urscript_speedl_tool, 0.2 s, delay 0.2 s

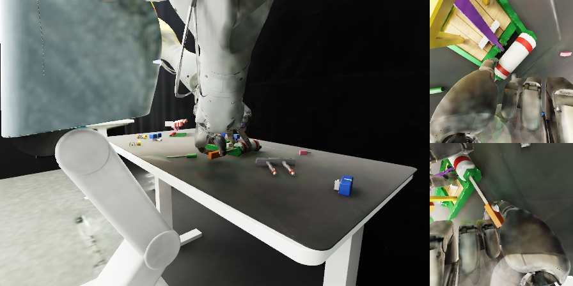R 13 175 712, 47 67 58, 74 7 -67, 12, tips -33 -86 198, -30 -102 197, -18 -75 101, 2 -78 93, 20 -85 82. L 100 154 801, 35 86 37, 71 1 -70, 50, tips -52 71 198, -51 131 199, -21 77 100, 0 79 94, 18 86 83. Camera 200, 0 19 98, 100 0 0

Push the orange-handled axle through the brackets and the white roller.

speedl(in_tool([0.000, 0.000, 0.000, 0.00, 0.00, 0.00]), a=5) # right
rq_move(255) # right
set_thumb([0.000, 0.000, 0.000]) # right
set_index([0.000, 0.000, 0.000]) # right
set_middle([0.000, 0.000, 0.000]) # right
set_ring([0.000, 0.000, 0.000]) # right
set_little([0.000, 0.000, 0.000]) # right
speedl(in_tool([0.001, -0.002, -0.016, 0.00, 0.00, 0.00]), a=5) # left
rq_move(113) # left
set_thumb([0.000, 0.000, 0.000]) # left
set_index([0.000, 0.000, 0.000]) # left
set_middle([0.000, 0.000, 0.000]) # left
set_ring([0.000, 0.000, 0.000]) # left
set_little([0.000, 0.000, 0.000]) # left
